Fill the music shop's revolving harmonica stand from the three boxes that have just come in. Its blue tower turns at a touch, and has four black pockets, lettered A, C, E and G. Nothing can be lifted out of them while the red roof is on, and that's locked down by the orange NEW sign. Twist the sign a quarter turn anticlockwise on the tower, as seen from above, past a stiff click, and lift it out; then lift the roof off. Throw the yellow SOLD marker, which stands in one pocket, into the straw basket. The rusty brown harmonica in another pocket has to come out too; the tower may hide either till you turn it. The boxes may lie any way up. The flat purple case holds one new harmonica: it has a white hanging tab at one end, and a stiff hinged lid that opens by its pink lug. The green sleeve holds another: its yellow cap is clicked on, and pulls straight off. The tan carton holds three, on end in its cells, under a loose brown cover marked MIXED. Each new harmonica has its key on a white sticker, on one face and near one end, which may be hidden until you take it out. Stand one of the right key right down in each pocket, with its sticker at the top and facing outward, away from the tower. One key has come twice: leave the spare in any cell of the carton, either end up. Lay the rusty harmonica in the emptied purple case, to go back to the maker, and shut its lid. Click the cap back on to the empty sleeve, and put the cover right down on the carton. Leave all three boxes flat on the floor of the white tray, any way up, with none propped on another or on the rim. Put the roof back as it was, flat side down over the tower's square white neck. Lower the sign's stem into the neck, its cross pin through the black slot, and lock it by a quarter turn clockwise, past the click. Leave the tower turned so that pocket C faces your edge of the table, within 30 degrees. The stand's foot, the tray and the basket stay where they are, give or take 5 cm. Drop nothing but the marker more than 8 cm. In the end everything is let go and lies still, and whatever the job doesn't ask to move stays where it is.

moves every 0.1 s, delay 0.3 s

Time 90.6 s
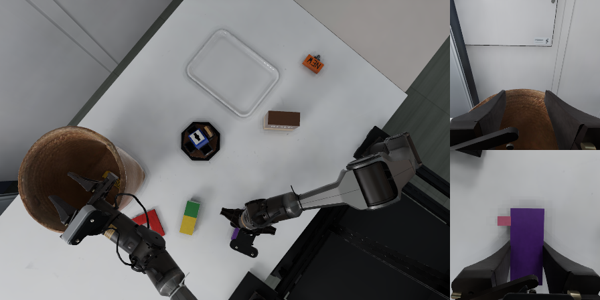C587 R515730201490595472407501536042 L413653234419499558558501581060

R499495498499499501524
R499495499499499501505
R499495499
R499495499
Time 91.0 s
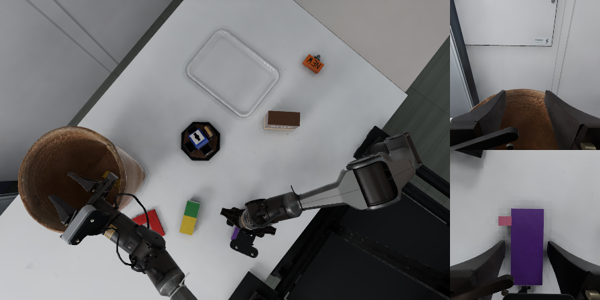C587 R515730201490595472407501536067 L413653234419499558558501581060

R499495499
R499495500
R499495499
R501481503
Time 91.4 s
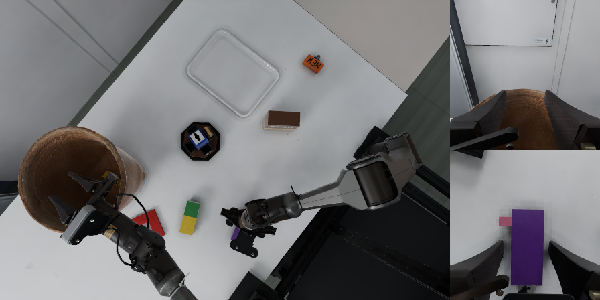C587 R515730200490595471406501535070 L413653234419499558558501581060

R503467507
R503465509497508499478
R503470510495515496478
R502482511494521493490
R503490510492523491500
R504495509492524490500
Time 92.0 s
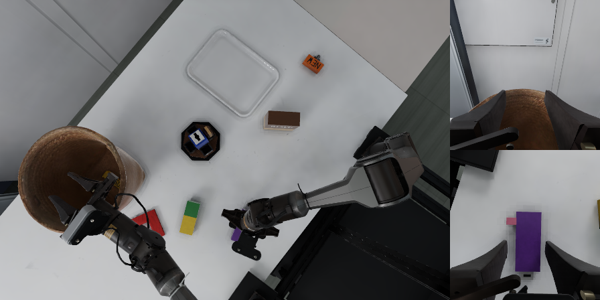C587 R516721201489595470407501537054 L413653234419499558558501581060

R505496508492524490500
R504495508492524490500
R504495508492524490500
R503495508492524490500
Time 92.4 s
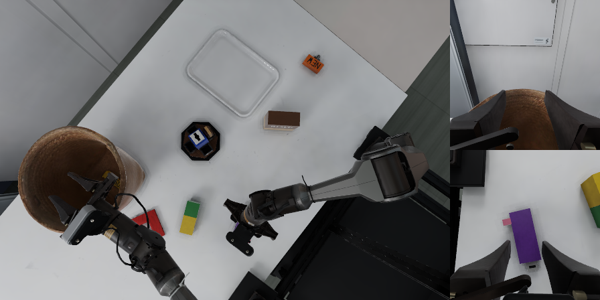C587 R515718203488593465420512558049 L413653234419499558558501581060

R503495508492524490500
R503496508492524489500
R503496508491524489500
R503496508491524489500
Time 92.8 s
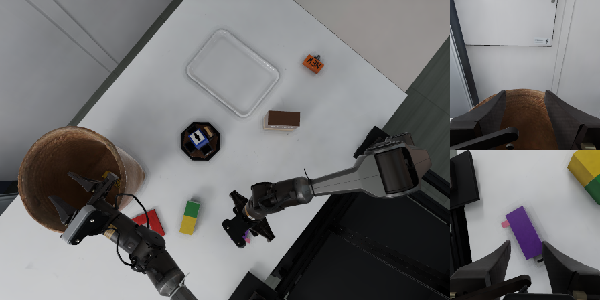C587 R516717205488591461439524575049 L413653234419499558558501581060

R503496508492524489500
R503496508492523489500
R503496508492523489500
R503496508492523489500
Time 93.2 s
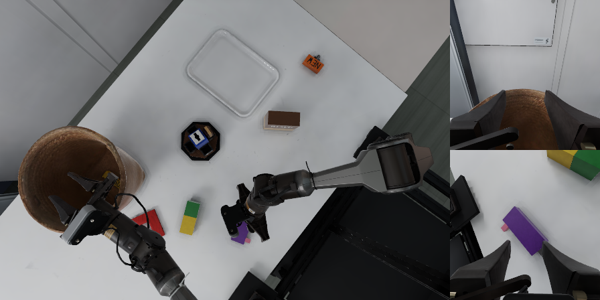C587 R517716207488589456464537586049 L413653234419499558558501581060

R503497508492523489500
R502497508492523489500
R502497509492524489500
R501497509492524489500
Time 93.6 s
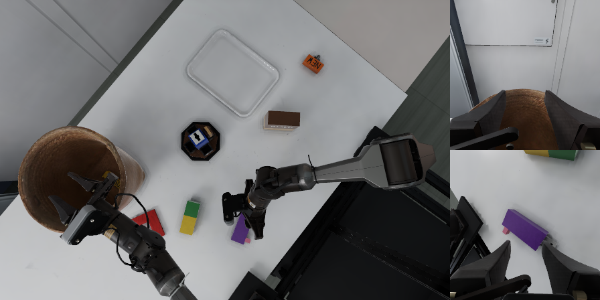C587 R517715209488587452491547588049 L413653234419499558558501581060

R501497509492523489500
R501498509492523488500
R502498509492523488500
R502499507495516492500
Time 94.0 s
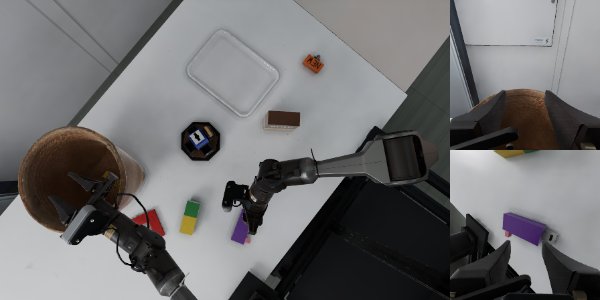C587 R518715211486584448519553582049 L413653234419499558558501581060

R501499504497509496500
R500498503499504499500
R500498503
R501499503
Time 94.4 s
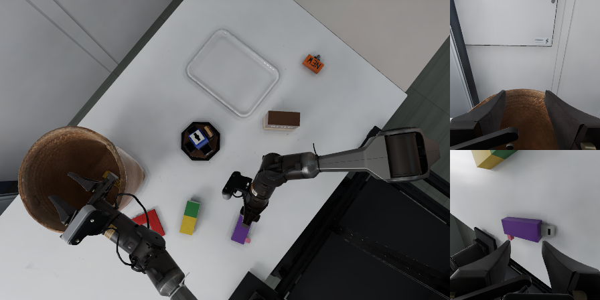C587 R518715213484583446541555572049 L413653234419499558558501581060

R501499503
R501499503
R501499503
R501499503
R501499503
R501499503
R500499503
R500499502
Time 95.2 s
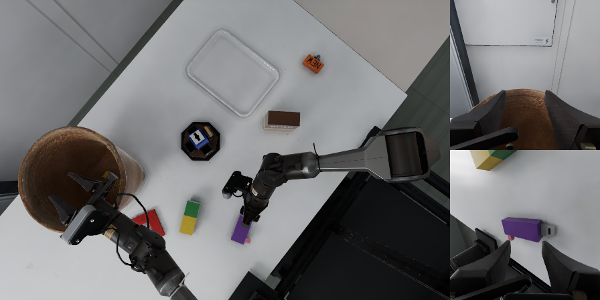C587 R519715213484582446543555571049 L413653234419499558558501581060

hold
hold
hold
R500500502498505497500 L515502504500503495477
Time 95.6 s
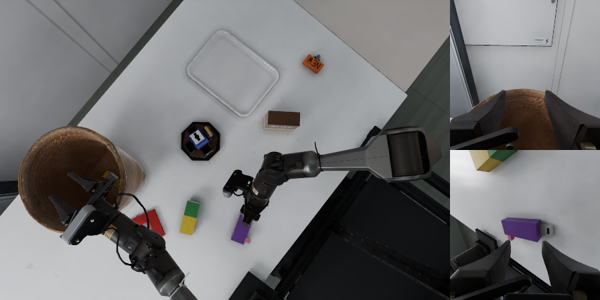C587 R519714214483582446543556571049 L413653234419499558558501581060

R501500503496510494500 L530505507501507491477
R501500504495513492500 L539505510502509488489
R501500504495513492500 L543505510503509487500
R501500504495513492500 L544506510502509487500
R502500503495513492500 L544508510501509487500
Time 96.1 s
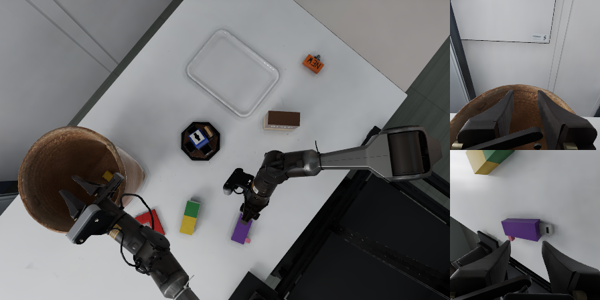C587 R519714214483582445550555567049 L418655235421504561561498579038

R502500503495514492500 L545509509500509487500
R501500504494514492500 L545510508500508486500
R501501504494514491500 L545511507500508486500
R500501503496509494500 L531507504500506490500
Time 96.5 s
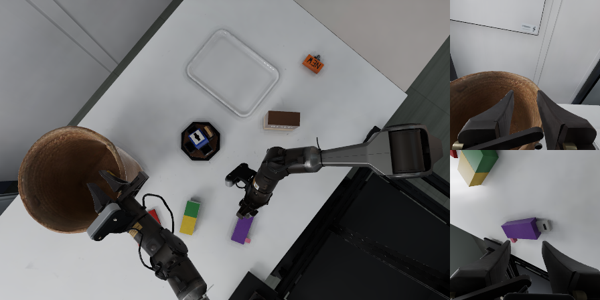C587 R519715216482580443564553555049 L432657239428514568567486573037

R501501502496509494500 L531508503499505490500
R501501503496510493500 L536509503499506490500
R502501504495512492500 L543512504498507488500
R502500503496509494500 L531509502499505491500
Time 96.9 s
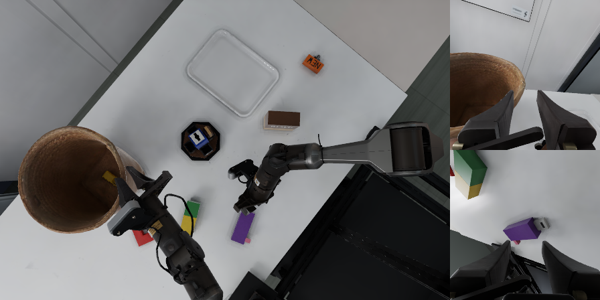C587 R519715217480579442576550542049 L445660241436523573570477568037

R502501502496509494500 L531510500498505491500
R501501502496510493500 L535511499498505490500
R501501503495512492500 L542513500497506487500
R501501503496509494500 L531509500498505491500
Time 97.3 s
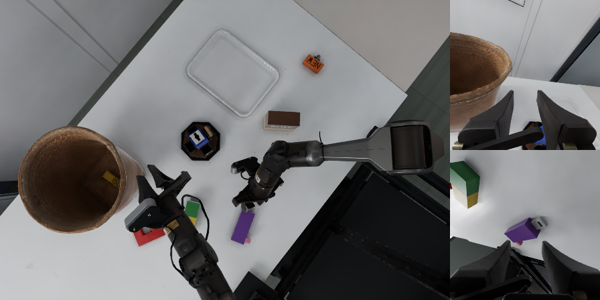C587 R520715218479578441583546531049 L456663242444531577571470564037

R501501503496509494500 L531510498498504490500
R502501503496510493500 L534513496497504489500
R502501504495512492500 L541516496495506488500
R502501503496509494500 L530512496496504491500
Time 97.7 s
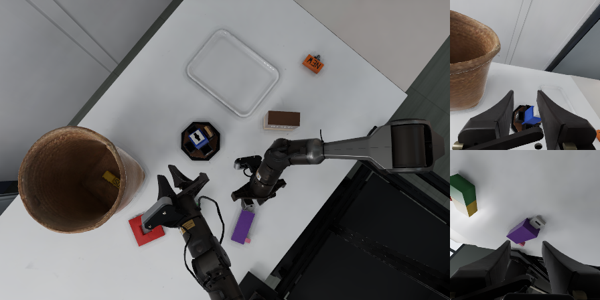C587 R520715219477577440589541519049 L467667242452540578570464561037

R501502503496509493500 L530513494496504491500
R501502503495510493500 L533515492496503489500
R502502503494512491500 L540518491494504488500
R503502502496509493500 L529513493495503491500
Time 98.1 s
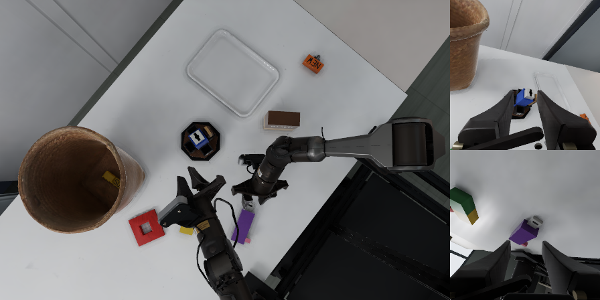C587 R521716220476576440594535507049 L478671241461548579570460559037

R502502502496509493500 L528514491494503491500
R502503503495510493500 L531516488493503491500
R502503503494512491500 L537520486492503489500
R502502502496509493500 L527515489494501492500
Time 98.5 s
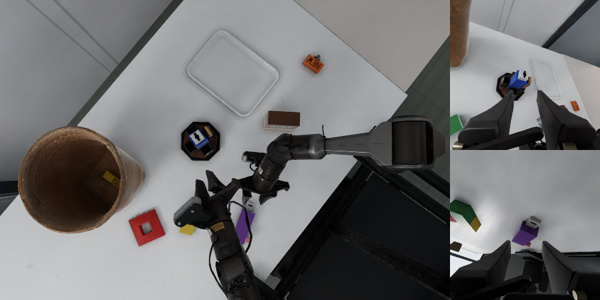C587 R521716222475575439596527494049 L488676239470556577566454559037

R502502502496509493500 L525516486493502493500
R503503503495510492500 L527518483491502492500
R503504504494512491500 L532522480489502491500
R502503502496509493500 L525517484492501492500
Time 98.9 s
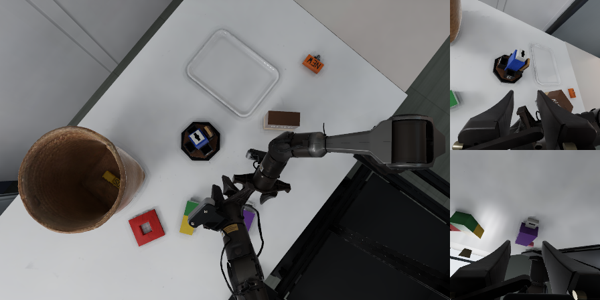C587 R521717223474574438596519482049 L498681236478565573563452561037

R500506498496507494500 L522518481491500493500
R499510495496507494500 L523520478489500494500
R499514493496508493500 L527524474487500492500
R501514493497505494500 L518518480490499495500
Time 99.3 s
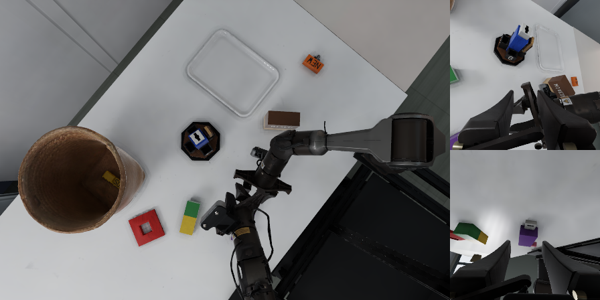C587 R522718224472573438595511471049 L507687231485573566560453565037

R503511495498502495500 L516519478489499496500
R504508495499500497500 L517521474488498495500
R504507495 L518523470486498495500
R504507495 L516525466484497496500
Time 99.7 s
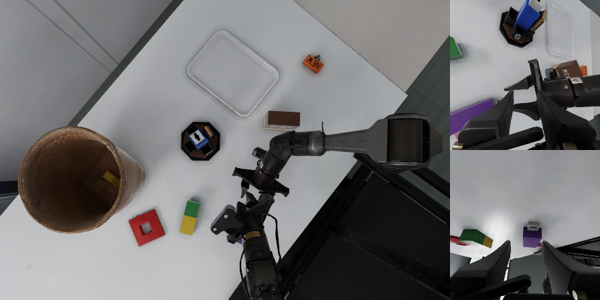C587 R521719223470573438592507462049 L514693224491582557556457571037

R504506495 L513526463483496496500
R504506496 L510523466485496497500
R503505497 L507523464484495498500
R503505497 L505523462483494499500
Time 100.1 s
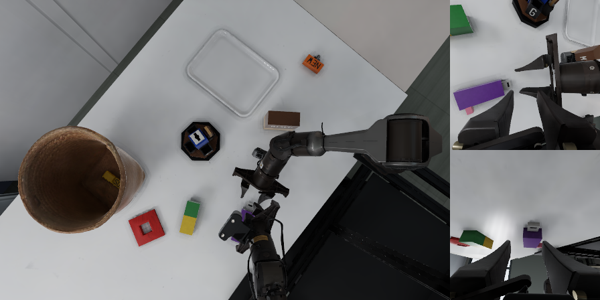C587 R521720223470573438592506462049 L520700215494590544552465578037

R503504497 L503520466485495500500
R503504497 L501518466485494501500
R503504497 L499517468485494501500
R503504497 L498516470486494501500
